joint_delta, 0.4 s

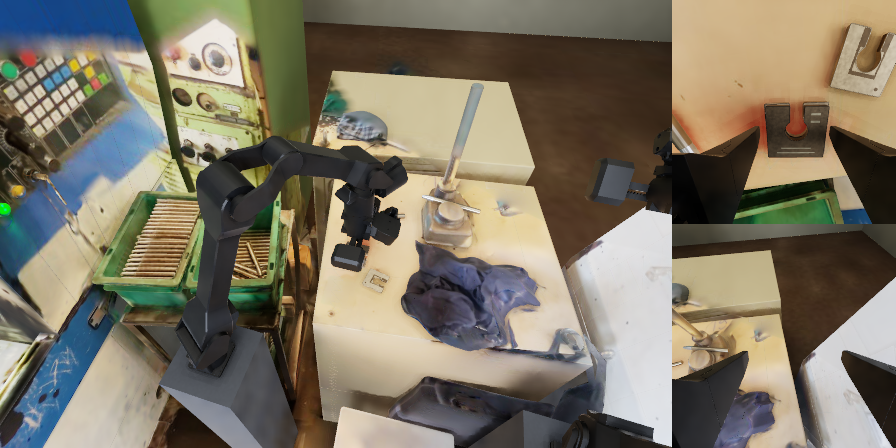R joints -1 70 74 -44 -1 0, 353 -313 277, 77 1 -64, 0 -100 0, 86. L joints -33 112 77 -55 0 56, 298 116 17, 0 -1 -100, -100 -1 0, 65. Camera -181 17 688, 62 19 -77, 29 -96 0

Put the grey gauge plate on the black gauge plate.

L461476524453500498499
